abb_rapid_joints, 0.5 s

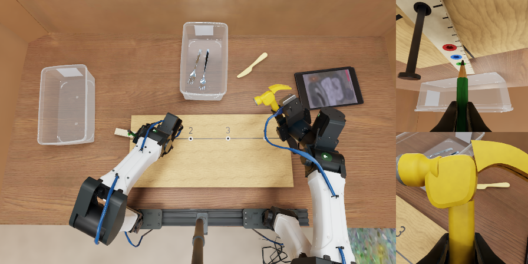R joints -12 70 52 -24 -31 -37, 358 -241 219, 72 36 -59, 54 -83 15, 22. L joints -25 97 57 -50 -47 89, 299 243 94, 28 66 -69, -91 42 3, 10. Camera 145 0 919, 20 2 -98, 0 -100 -2
T_ROB_R: MoveAbsJ [-11.7,70.3,51.7,-24.4,-31.0,-36.6], vmax, fine, tool0;
T_ROB_R: g_MoveTo 22.1;
T_ROB_L: MoveAbsJ [-25.0,97.2,56.5,-50.1,-46.6,89.0], vmax, fine, tool0;
T_ROB_L: g_MoveTo 9.8;

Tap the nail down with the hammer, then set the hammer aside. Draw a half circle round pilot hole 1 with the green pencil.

T_ROB_R: MoveAbsJ [-31.1,89.0,67.9,-35.6,-13.3,8.1], vmax, fine, tool0;
T_ROB_R: g_MoveTo 0.0;
T_ROB_L: MoveAbsJ [-25.5,98.3,55.3,-47.4,-51.3,87.8], vmax, fine, tool0;
T_ROB_L: g_MoveTo 0.0;
